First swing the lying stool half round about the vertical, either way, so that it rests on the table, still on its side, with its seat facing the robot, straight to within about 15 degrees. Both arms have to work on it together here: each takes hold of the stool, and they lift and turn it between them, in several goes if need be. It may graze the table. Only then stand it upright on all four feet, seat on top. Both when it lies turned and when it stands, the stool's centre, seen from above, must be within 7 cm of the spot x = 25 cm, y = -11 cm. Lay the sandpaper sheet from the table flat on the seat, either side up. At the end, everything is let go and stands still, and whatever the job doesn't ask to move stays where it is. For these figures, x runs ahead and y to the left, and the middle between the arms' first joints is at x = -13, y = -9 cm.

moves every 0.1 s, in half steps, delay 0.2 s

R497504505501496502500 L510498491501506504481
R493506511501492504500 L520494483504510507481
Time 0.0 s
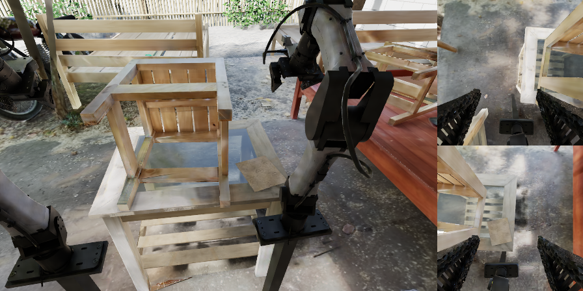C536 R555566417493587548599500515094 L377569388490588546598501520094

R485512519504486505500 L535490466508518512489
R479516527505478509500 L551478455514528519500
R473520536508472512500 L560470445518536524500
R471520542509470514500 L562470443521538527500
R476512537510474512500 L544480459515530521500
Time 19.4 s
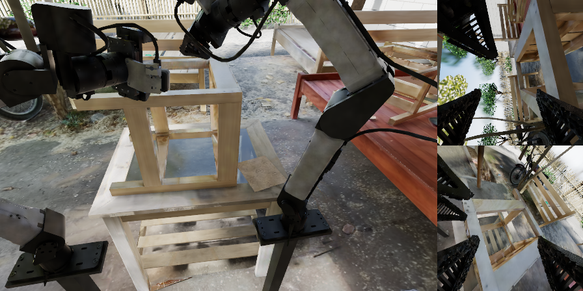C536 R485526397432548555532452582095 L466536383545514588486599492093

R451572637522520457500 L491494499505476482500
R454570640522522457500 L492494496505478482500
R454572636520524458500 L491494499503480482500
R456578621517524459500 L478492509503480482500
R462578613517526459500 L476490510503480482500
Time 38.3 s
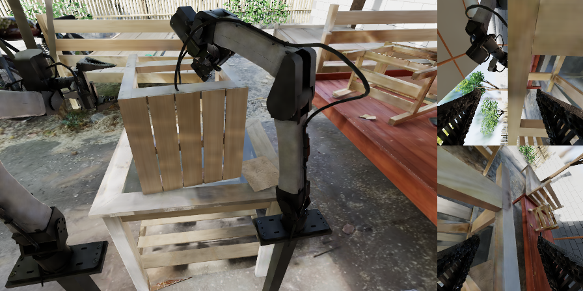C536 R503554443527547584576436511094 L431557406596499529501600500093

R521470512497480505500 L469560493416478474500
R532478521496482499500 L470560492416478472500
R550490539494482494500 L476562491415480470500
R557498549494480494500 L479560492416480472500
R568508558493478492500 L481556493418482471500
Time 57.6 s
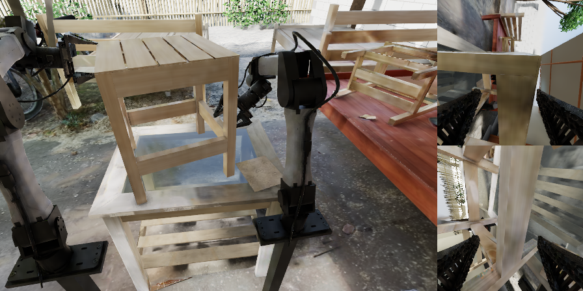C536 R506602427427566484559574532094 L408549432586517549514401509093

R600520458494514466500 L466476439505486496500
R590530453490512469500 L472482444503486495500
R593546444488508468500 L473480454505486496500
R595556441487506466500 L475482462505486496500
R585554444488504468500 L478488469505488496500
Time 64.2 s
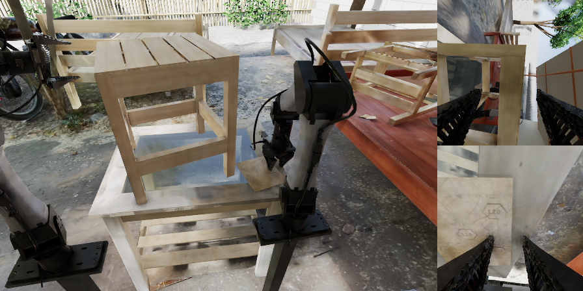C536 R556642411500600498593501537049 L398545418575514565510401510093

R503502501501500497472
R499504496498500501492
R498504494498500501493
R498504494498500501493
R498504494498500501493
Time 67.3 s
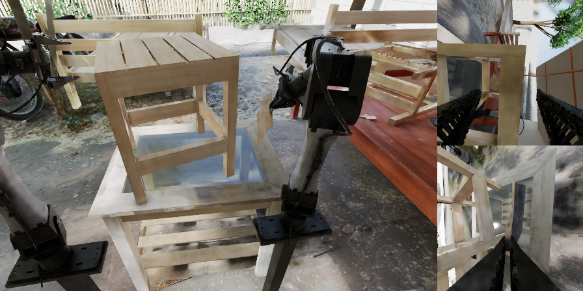C536 R545581429441572536579560510009 L397545418575514565510401510093

R449324518506514565493
R453322517505512563493
R456320514505508563493
R457318511506506561493
R462316514506504559493
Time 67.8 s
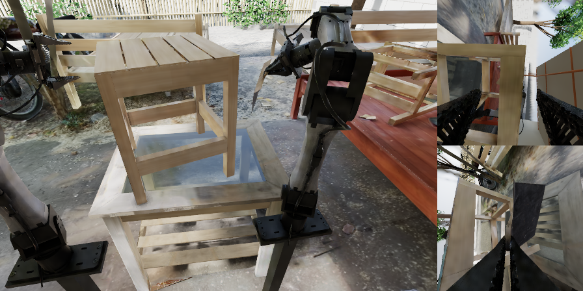C536 R540553437427548548557582504009 L397545418575514565510401510093

R466314517509504556493
R473358506509500541493
R471360503508496539493
R471350503508496539493
R462330506513496540493
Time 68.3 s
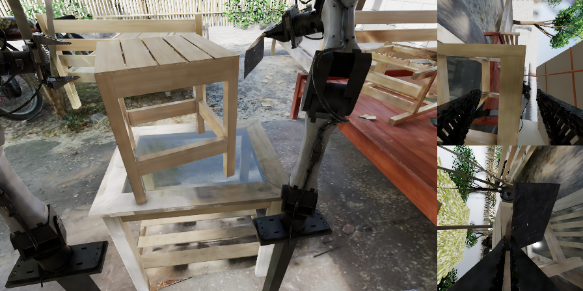C536 R537530443421528554533594499009 L397545418575514565510401510093

R451322498513494542493
R458362486513492529493
R442372481513492529493
R423374480511492530493
R406384479515492527493
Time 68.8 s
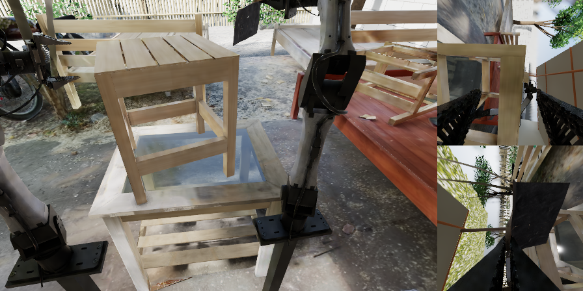C536 R531507448417509556510600499009 L397545418575514565510401510093

R407396479518496524493
R420416479515504521493
R451430484516508516493
R449442485516508512493
R445448484516508512493
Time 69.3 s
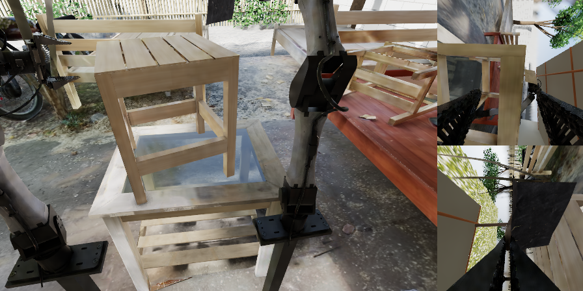C536 R510496446412497548496600498009 L397545418575514565510401510093

R429450482516508512493
R445456484518508509493
R448462487516510510493
R445468492515512508493
R434470489516510510493
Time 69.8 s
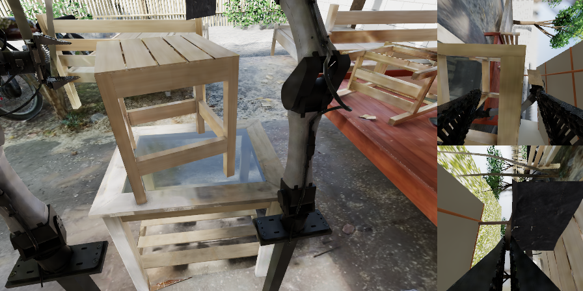C536 R496493444412492547491600499009 L397545418575514565510401510093

R449464485518508509493
R452466486518510509493
R450466486519512509493
R437468486520510510493
R450470486518508509493
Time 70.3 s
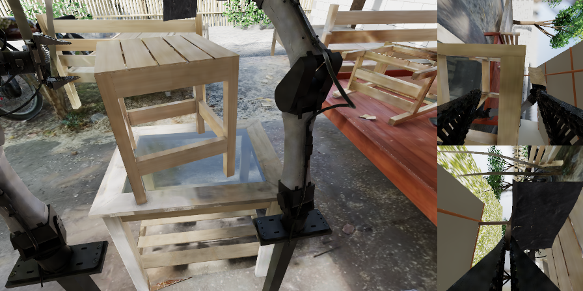C536 R483494443412491547489599499009 L397545418575514565510401510093

R453474490519510509493
R450472488520512510493
R440470483521512512493
R454464481522508510493
R455466483522510510493
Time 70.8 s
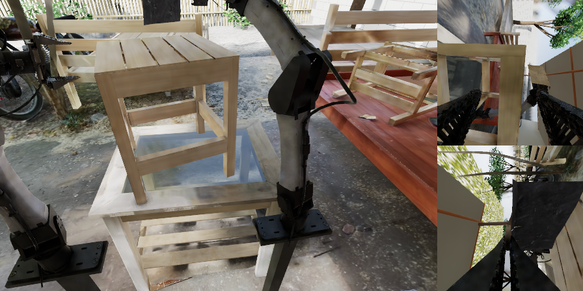C536 R466498441413489547487599499009 L397545418575514565510401510093

R453468483523510512493
R444468482523512514493
R458466480521508512493
R457468482521510512493
R457470484521510514493
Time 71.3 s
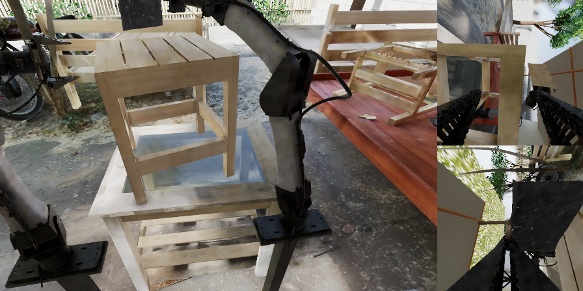C536 R452500437413486547485599501009 L397545418575514565510401510093

R464466486521512514493
R455472483521510514493
R450474480521508514493
R493480471516508505493
R538486461510508499493
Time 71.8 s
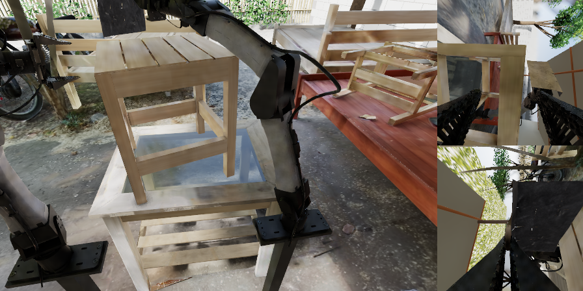C536 R440504435413483547483598503009 L397545418575514565510401510093

R564472463510510499493
R597438447515508500493
R591402449519508509493
R598422446515506502493
R590446453511506496493
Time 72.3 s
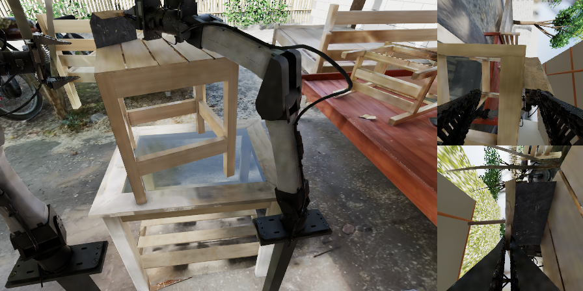C536 R438516431412494548491600497009 L397545418575514565510401510093

R594482454503506484493
R598494451500504479493
R595492447500502479493
R595494443499500475493
R594502439497498471493
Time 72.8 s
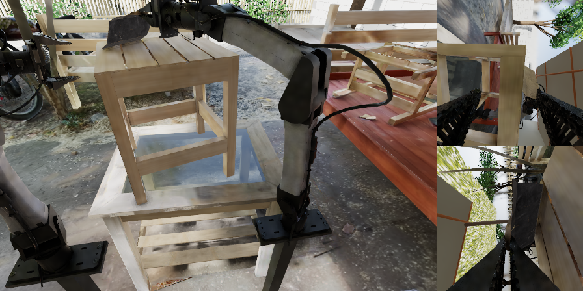C536 R451516425413502550499600494009 L397545418575514565510401510093

R583506445495496472493
R577510444495496470493
R567506447495494472493
R564494449497494476493
R557474453503494484493
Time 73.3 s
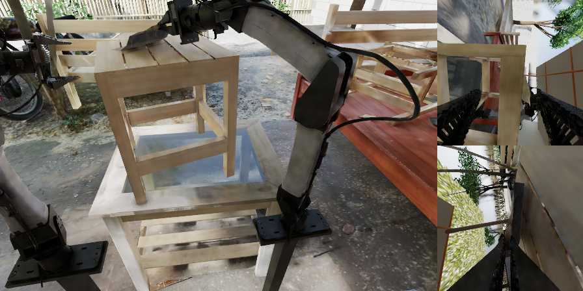C536 R463526419417527549520596481009 L397545418575514565510401510093

R552472459504494486493
R544474461504494486493
R540472467505494488493
R533478473503494489493
R525488480503494489493
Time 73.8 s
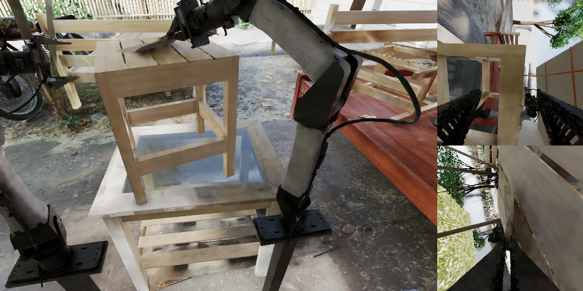C536 R469528414421539547531592476009 L397545418575514565510401510093

R522494483500494487493
R522492483502494487493
R524486482503494489493
R522480483506496492493
R522476485507496496493
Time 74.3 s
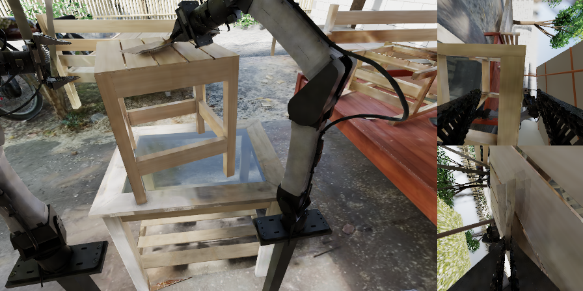C536 R471531413424548544539588472009 L397545418575514565510401510093

R519472488508496500493
R517470488511496501493
R516468491511496503493
R516466491511496503493
R514468491511496503493
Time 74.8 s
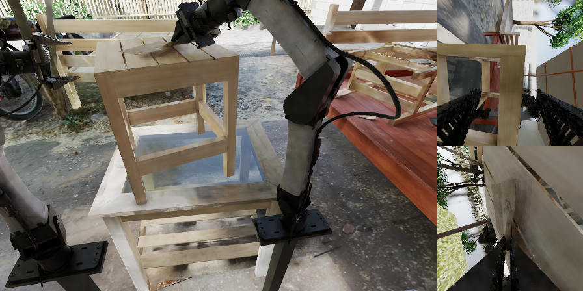C536 R472532412426552542543585470009 L397545418575514565510401510093

R510478491508498504493
R504490492
R502496493
R502494493
R503496495
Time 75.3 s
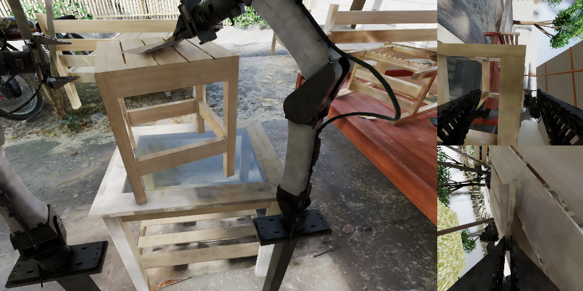C536 R473529412425549544542587474009 L397545418575514565510401510093

R503494495
R501496496
R497496499
R496498501
R494496502
R494496502
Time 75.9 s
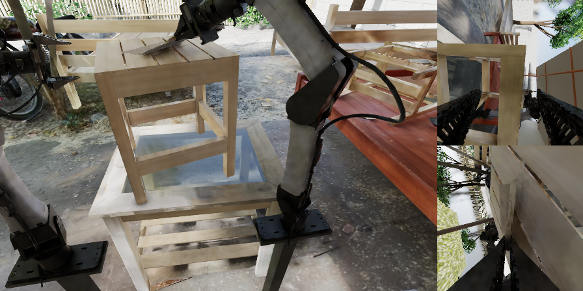C536 R474529411425549544542587474009 L397545418575514565510401510093

R496496501
R496498501
hold
hold
hold
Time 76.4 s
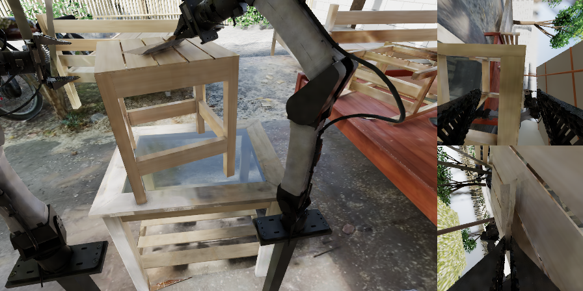C536 R474528411424548544542587475009 L397545418575514565510401510093

hold
hold
R499502503499500498516
R501502502499500498516
R501502502499500498513
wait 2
